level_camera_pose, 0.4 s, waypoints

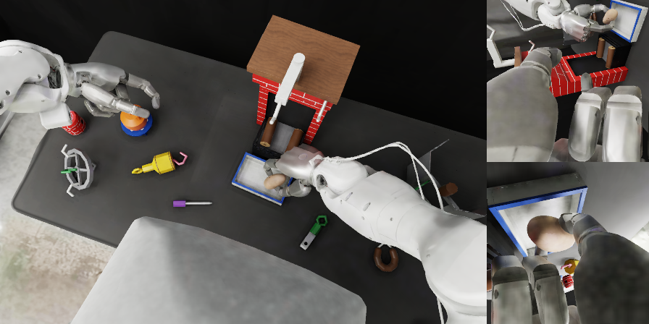R 81 834 226, -29 95 -10, 36 1 -93, 27, tips -46 -81 195, -45 -117 196, -22 -78 96, -3 -81 91, 17 -87 82. L -188 608 312, 77 35 -53, 17 69 70, 39, tips -44 79 196, -43 126 196, -17 82 97, 2 84 90, 22 86 82. Camera 875, 0 95 32, 100 0 0
R520709306471595490536501407027t500500500i500500500m500500500r500500500l500500500 L453652328577535447517569570039t500500500i500500500m500500500r500500500l500500500

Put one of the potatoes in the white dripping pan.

R520711306471595490536501407000 L453652328577535447517569570042
